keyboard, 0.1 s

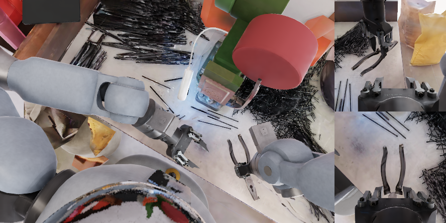R 225 856 23, 0 100 0, 96 1 28, 43. L 94 810 47, 61 70 -38, -52 0 -85, 50. Camera 920, 0 98 21, 100 0 0

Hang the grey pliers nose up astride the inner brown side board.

R> a4 s3 q1 x43 L> x1
